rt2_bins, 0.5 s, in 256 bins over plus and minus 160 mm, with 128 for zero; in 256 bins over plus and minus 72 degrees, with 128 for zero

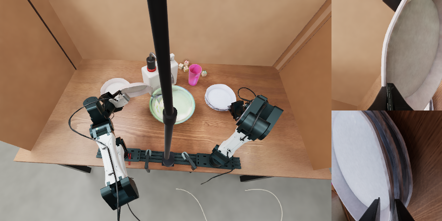R 330 -366 57, 62 30 -73, -67 -30 -68, 16. L 253 268 255, 96 -20 -18, -27 -57 -78, 3. Camera -187 6 878, 49 3 -87, 7 -100 1

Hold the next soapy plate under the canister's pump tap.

0 127 128 127 128 128 128 212 145 182 86 65 176 148 255
